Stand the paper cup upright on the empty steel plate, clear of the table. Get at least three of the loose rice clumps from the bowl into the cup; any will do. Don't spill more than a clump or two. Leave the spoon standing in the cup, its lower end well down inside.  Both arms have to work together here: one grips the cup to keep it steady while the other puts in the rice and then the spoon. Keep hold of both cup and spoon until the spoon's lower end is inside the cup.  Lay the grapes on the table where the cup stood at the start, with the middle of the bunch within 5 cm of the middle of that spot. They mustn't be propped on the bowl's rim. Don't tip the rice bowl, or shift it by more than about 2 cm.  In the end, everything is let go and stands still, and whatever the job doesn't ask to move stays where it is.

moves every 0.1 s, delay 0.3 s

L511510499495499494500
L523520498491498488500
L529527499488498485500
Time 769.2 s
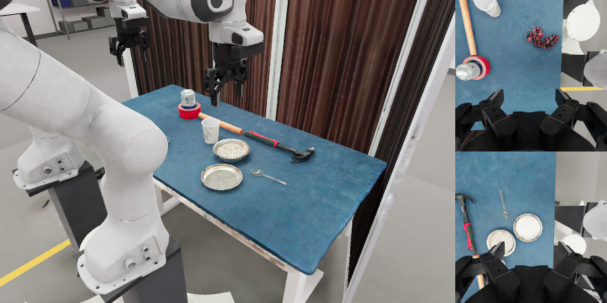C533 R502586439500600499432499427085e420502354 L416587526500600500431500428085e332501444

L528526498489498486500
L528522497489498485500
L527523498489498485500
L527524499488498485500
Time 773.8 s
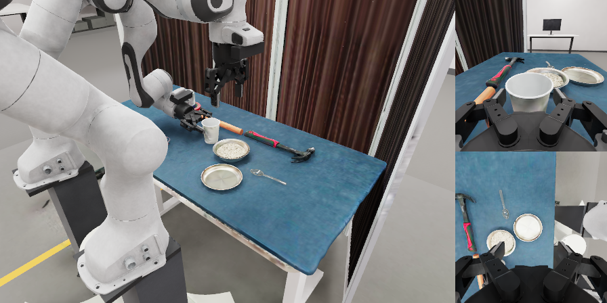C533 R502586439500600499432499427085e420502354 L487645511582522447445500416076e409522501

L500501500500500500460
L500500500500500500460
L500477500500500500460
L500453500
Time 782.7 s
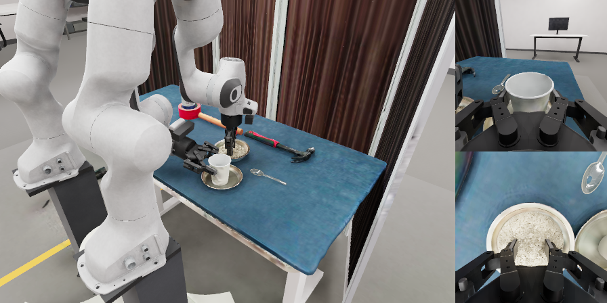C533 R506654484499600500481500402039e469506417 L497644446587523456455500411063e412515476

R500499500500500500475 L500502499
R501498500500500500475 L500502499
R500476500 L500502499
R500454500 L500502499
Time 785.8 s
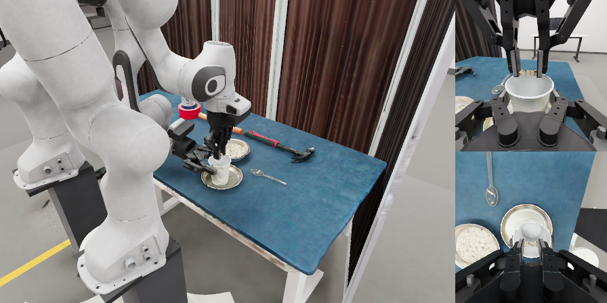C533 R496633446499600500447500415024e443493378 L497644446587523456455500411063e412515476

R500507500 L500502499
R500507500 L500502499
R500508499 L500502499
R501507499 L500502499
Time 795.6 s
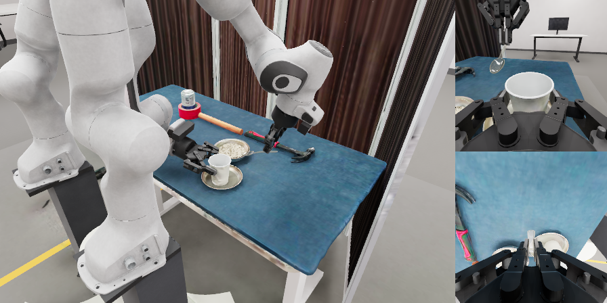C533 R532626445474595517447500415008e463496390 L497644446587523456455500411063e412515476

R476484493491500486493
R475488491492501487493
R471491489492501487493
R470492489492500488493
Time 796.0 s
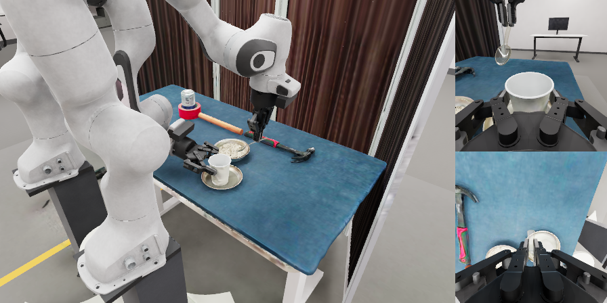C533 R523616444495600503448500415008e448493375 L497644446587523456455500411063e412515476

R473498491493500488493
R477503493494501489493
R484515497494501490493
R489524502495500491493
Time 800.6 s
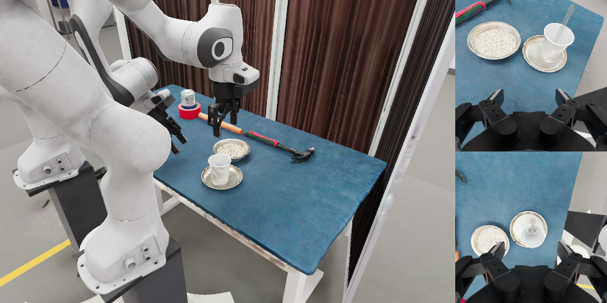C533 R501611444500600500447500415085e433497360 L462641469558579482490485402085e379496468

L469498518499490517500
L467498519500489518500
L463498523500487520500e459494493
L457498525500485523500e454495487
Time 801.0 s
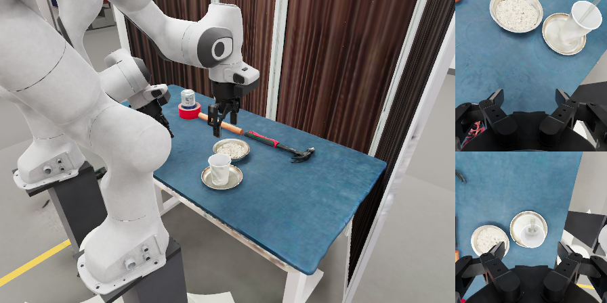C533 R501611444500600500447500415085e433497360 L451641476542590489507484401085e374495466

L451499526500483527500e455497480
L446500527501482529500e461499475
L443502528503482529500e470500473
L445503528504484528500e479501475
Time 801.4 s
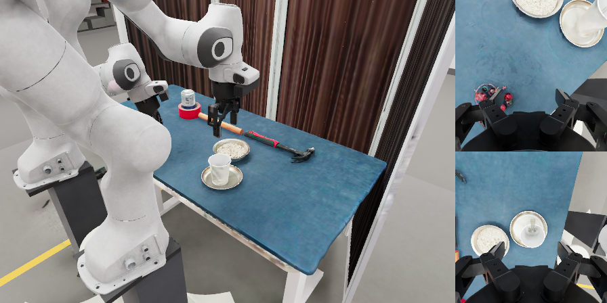C533 R501611444500600500447500415085e433497360 L445640482530595490518484403085e367494465

L458502523505489521500e487501481
L473499517504493513500
L488499507501496506500
L490500504500497505500
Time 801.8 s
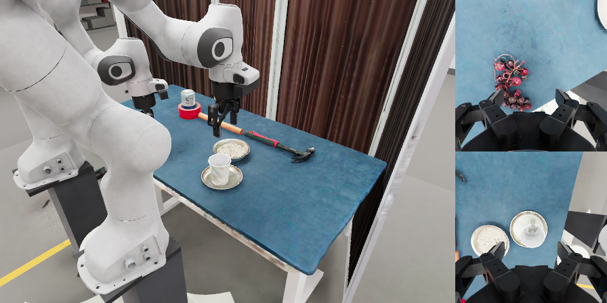C533 R501611444500600500447500415085e433497360 L431641489506600492537491407085e359493460

L492499505500497505500
L493498504500497504500
L493499504500498504500
L492499505501498504500
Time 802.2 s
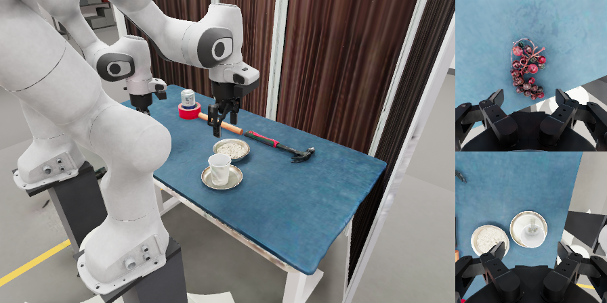C533 R501611444500600500447500415085e433497360 L425641492496600494543497410085e358494458

L493499505501498504500
L496499502
L498499501
hold
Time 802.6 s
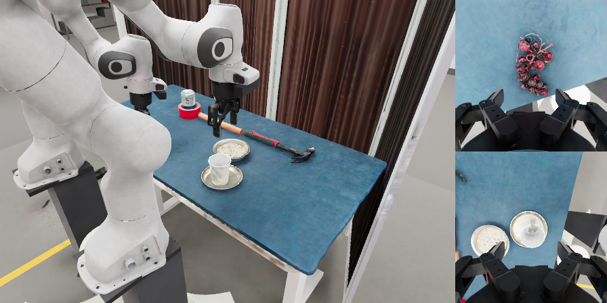C533 R501611444500600500447500415085e433497360 L423641494491599494546499411085e359494458

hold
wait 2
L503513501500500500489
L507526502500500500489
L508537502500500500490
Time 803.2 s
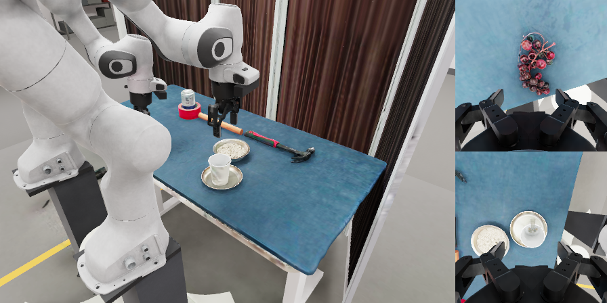C533 R501611444500600500447500415085e433497360 L423640495489599494547500412085e361494459

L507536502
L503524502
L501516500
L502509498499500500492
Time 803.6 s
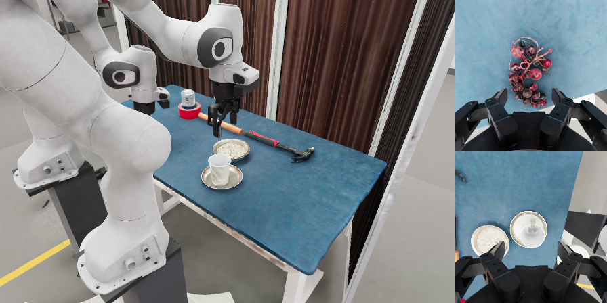C533 R501611444500600500447500415085e433497360 L424651495489599494547500412073e371494469

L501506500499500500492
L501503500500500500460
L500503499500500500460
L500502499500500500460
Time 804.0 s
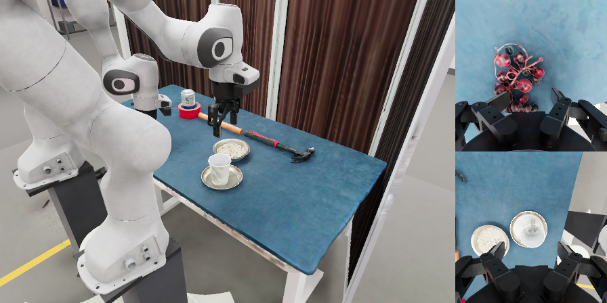C533 R501611444500600500447500415085e433497360 L425656495489599494547500412067e378497479

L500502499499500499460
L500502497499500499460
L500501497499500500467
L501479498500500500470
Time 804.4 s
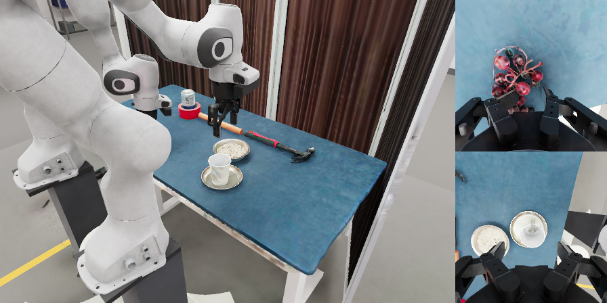C533 R501611444500600500447500415085e433497360 L425657496489599495547501412038e378497479

L501457498500500500479
L499463499501500500484
L497488498500500500484
L499509499498500500484
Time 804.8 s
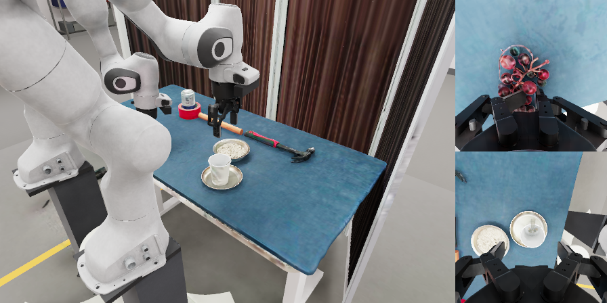C533 R501611444500600500447500415085e433497360 L425652496489599494547500412016e376496476

L501505502
L502498501
hold
hold
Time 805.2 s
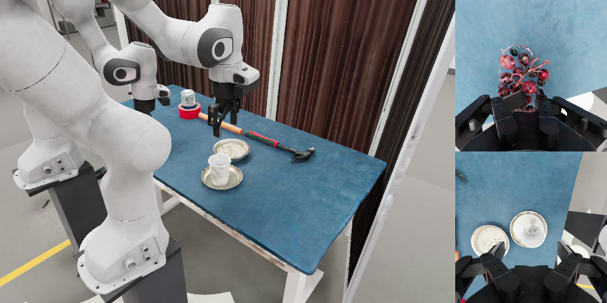C533 R501611444500600500447500415085e433497360 L425647495489599494547500412016e368494464

hold
L499509499
L499518500
L500524500
L501523501500499500492
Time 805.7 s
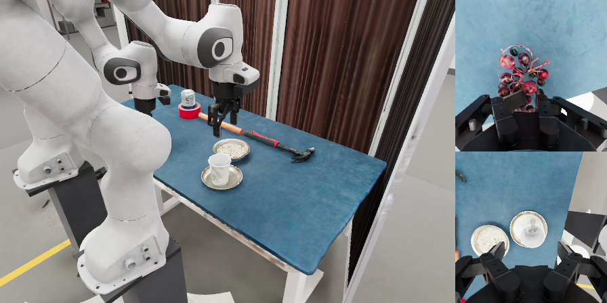C533 R501611444500600500447500415085e433497360 L425646495489599494547500411015e369494465

L502516501
L502511501
L501505501500500500540
L500503501500500500540
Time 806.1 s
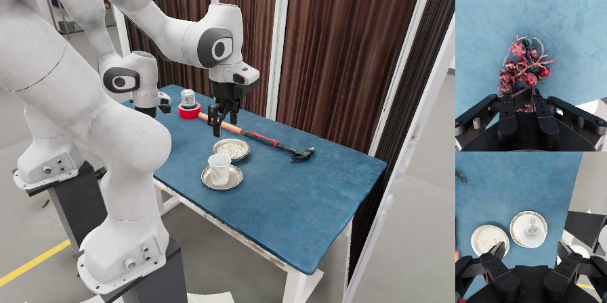C533 R501611444500600500447500415085e433497360 L425655495489599494547500412004e375496475

L500501500499500500540
L500501500499500500540
L499501500499500500540
L499500500500500500540
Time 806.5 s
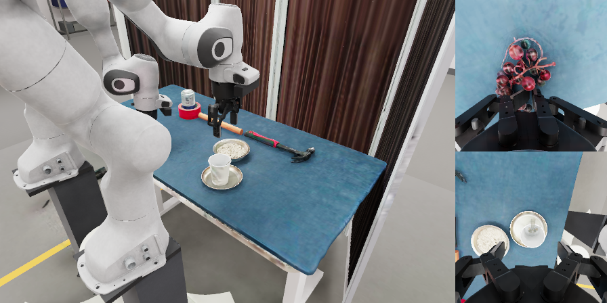C533 R501611444500600500447500415085e433497360 L425656495489599495547501412013e378497479

L499491501500500500540
L499482501500500500540
L499461500500500500532
L499448498500500500524
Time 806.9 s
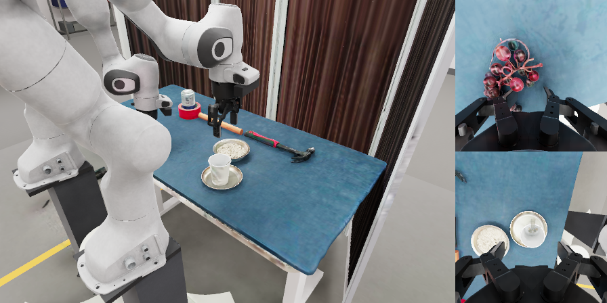C533 R501611444500600500447500415085e433497360 L425656495489599494547500412048e376496477

L499464497500501500515
L498490499499500500506
L499509501
L501504502
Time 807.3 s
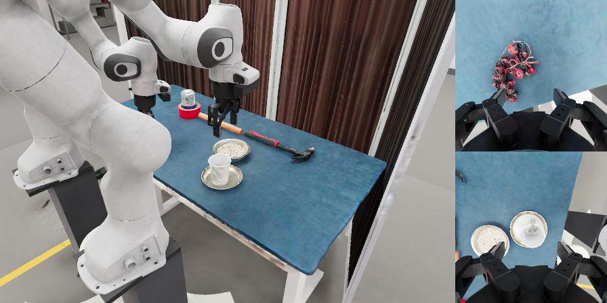C533 R501611444500600500447500415085e433497360 L425640495489599495547501412082e365494459

L502498501
hold
hold
hold
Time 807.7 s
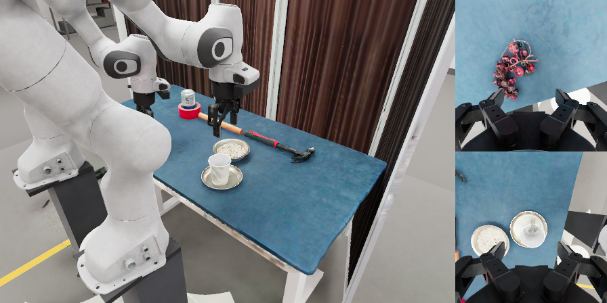C533 R501611444500600500447500415085e433497360 L425641495489599494547500412085e363494457

L497503507500508500500
L494506514500515500500
L492508519500516500493
L493509519500516500493
L494508517500517499492
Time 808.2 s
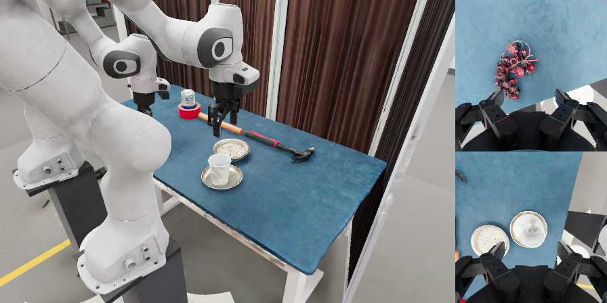C533 R501611444500600500447500415085e433497360 L424641497489599495540500408085e363494458

L494508517500517499500
L494511516500513500495
L495514513500511500500
L498522507500507500500
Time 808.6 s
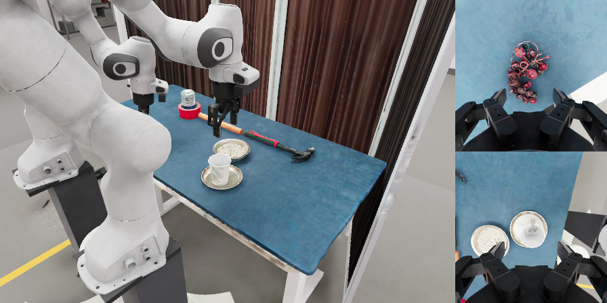C533 R501611444500600500447500415085e433497360 L422644504488599498515500401076e366494464

L500527504
L501523501
L502516502
L501506502500501500491
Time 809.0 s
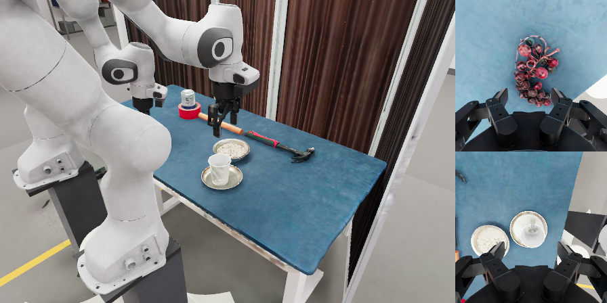C533 R501611444500600500447500415085e433497360 L419651508487599500502500400072e371495473

L501504501500501500491
L501503500500500499460
L500502501500500499460
L500501500500500500460
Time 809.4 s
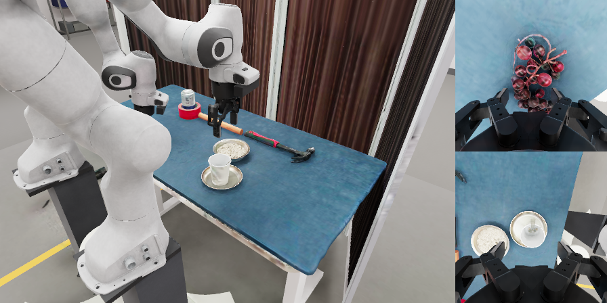C533 R501611444500600500447500415085e433497360 L420657508487599500501500400067e375497484

L500501500500500500460
L500500500500500500460
L500500500500500500460
L500478500499500500460
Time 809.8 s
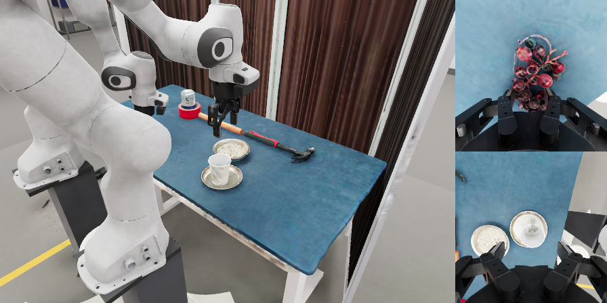C533 R501611444500600500447500415085e433497360 L420657509488599500501500400047e376497485

L500456500
L499460499e474489431
L499478495e484496461
L499501496
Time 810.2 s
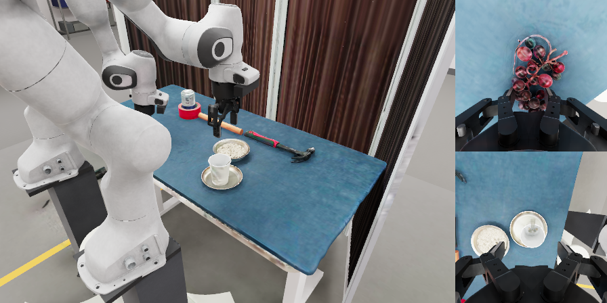C533 R501611444500600500447500415085e433497360 L420654509488599499502500400047e374496481

L500506501
L501500502
L501498501
hold
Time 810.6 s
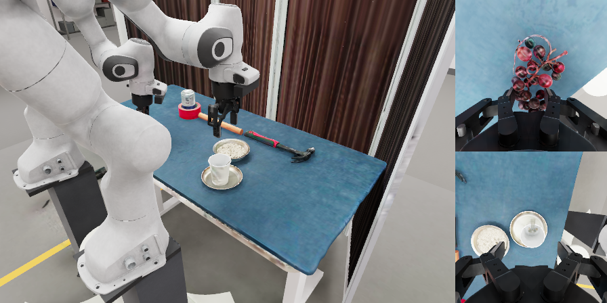C533 R501611444500600500447500415085e433497360 L419646508488599499502499400047e368494466

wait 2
L514500501500497500490
L528500501500495500490
L538501501500494500490
L536502502500494501490
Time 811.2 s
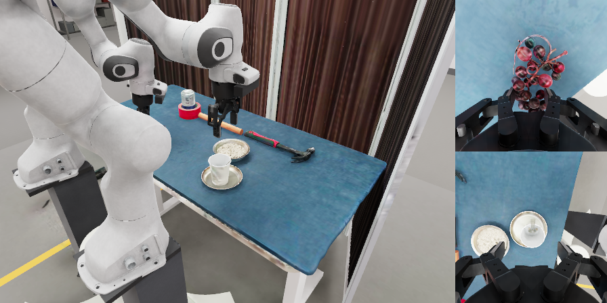C533 R501611444500600500447500415085e433497360 L420646509488599499502500400047e369494468

L533502503500494501490
L534501502500494500490
L534501502500494500490
L533501501500494500490
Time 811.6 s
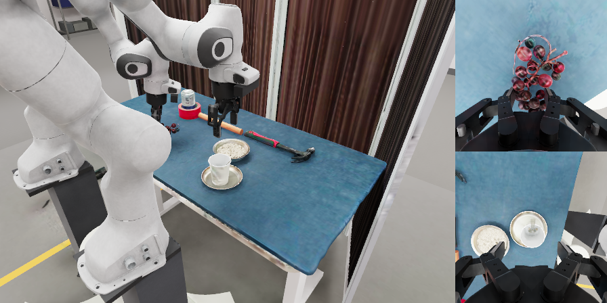C533 R501611444500600500447500415085e433497360 L434646509488599499511500401047e374496476

L535502501500494500490
L534502502499494500490
L534502503499494501490
L534501503500495501490
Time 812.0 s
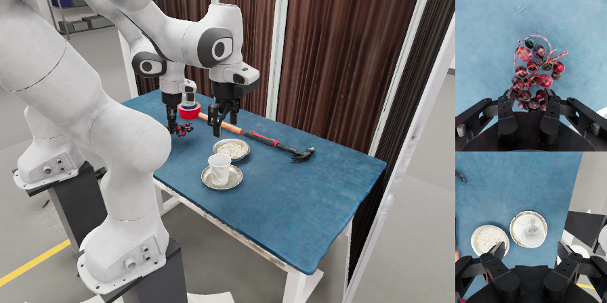C533 R501611444500600500447500415085e433497360 L448646510489599498520500402047e380499486

L535502502501495500490
L534502501500494500490
L531506502500494500490
L526508503500496501490
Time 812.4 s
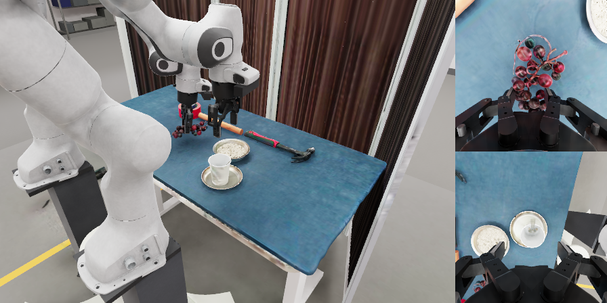C533 R501611444500600500447500415085e433497360 L462646511489599497528500404047e386503494

L516508501
L509510500
L506512501
L506515501
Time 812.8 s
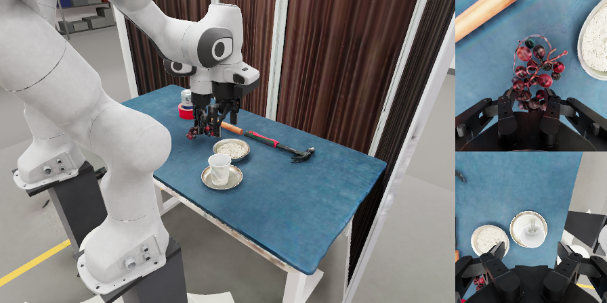C533 R501611444500600500447500415085e433497360 L474648511489599496535500406047e393509499

L506513500
L504508501500499499490
L504506500
L503508500
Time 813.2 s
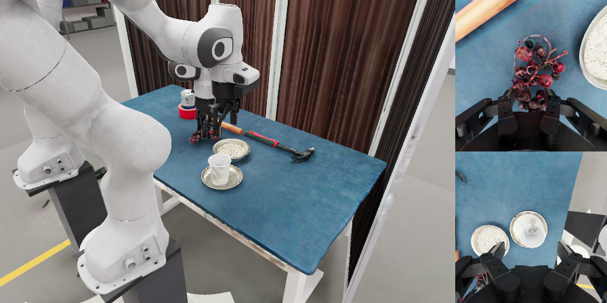C533 R501611444500600500447500415085e433497360 L476653511488599496535500406047e397512502

L502509500
L502509500
L501505500
L501503500
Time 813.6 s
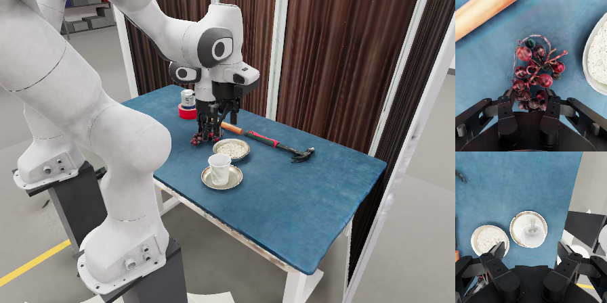C533 R501611444500600500447500415085e433497360 L477655511489599495536500407047e398513503

hold
hold
hold
hold
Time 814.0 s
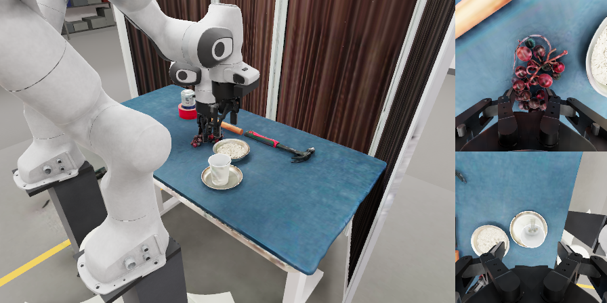C533 R501611444500600500447500415085e433497360 L477657511489599495536500407047e399514503

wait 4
L501500500500500500515
L501500500500500500515
L500499500500500500515
L499499500500500501509
L499492500
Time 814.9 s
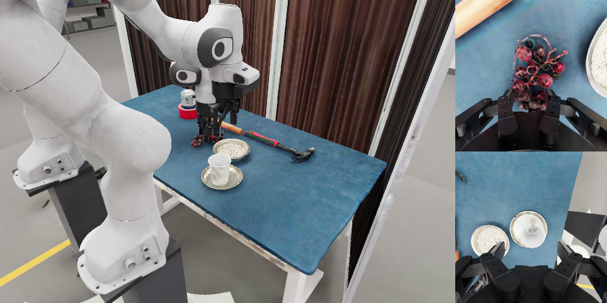C533 R501611444500600500447500415085e433497360 L477657511489599496536500407050e399515503

L499485500
L499464500500500500523
L497449499500500500524
L496439499500500500521
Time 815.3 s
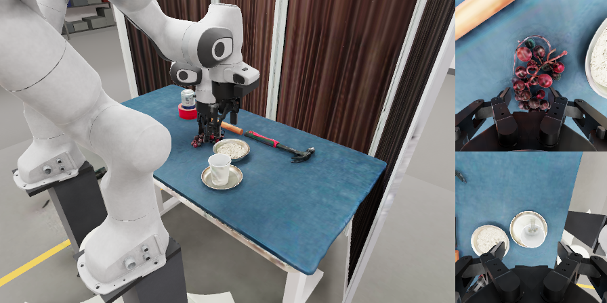C533 R501611444500600500447500415085e433497360 L478656512489599496536500407062e398514502

L496441498499500501512
L497468498
L497491499
L498506498
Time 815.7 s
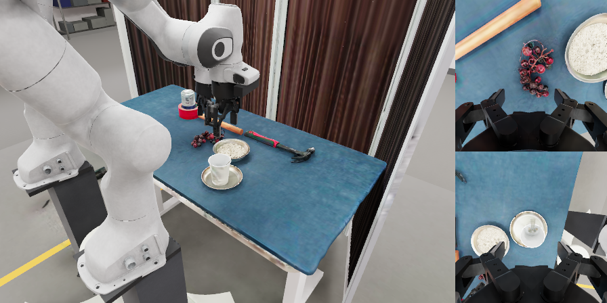C533 R501611444500600500447500415085e433497360 L478635512489599497536501407083e390505495

L499503500
L499498501
L498498500
L498499500
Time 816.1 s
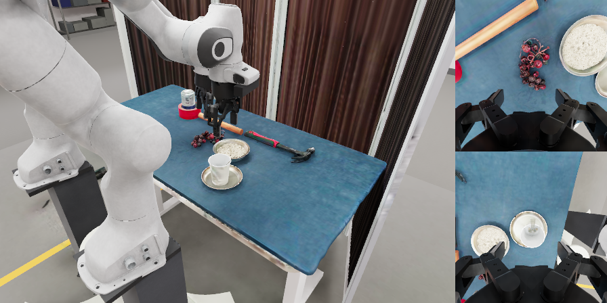C533 R501611444500600500447500415085e433497360 L478631511489599495536500407085e388503492

L498499500
L498499500
L498499500
L498499500
L498499500
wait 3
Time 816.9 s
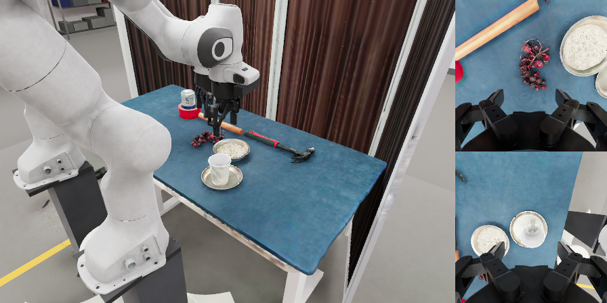C533 R501611444500600500447500415085e433497360 L478630512488599495536500407085e388503492

hold
hold
hold
hold
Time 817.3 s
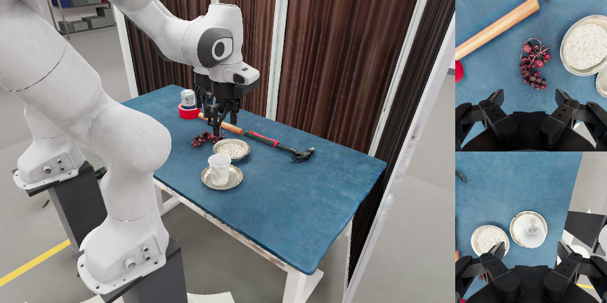C533 R501611444500600500447500415085e433497360 L477630512488599496536500407085e387503491

hold
hold
hold
hold
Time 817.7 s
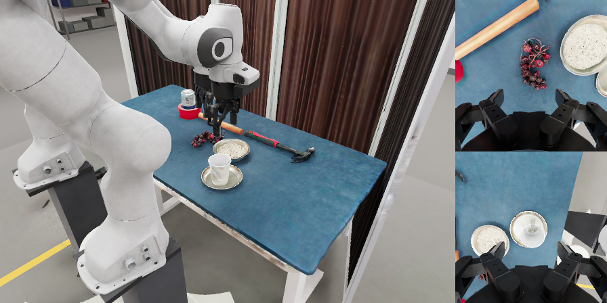C533 R501611444500600500447500415085e433497360 L477630512488599496536500407085e387503491

hold
hold
hold
hold
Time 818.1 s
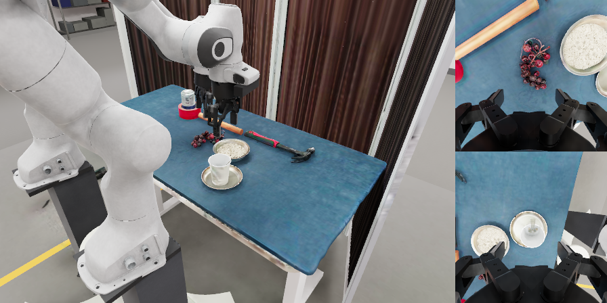C533 R501611444500600500447500415085e433497360 L477630511488599495536500407085e387503491

done
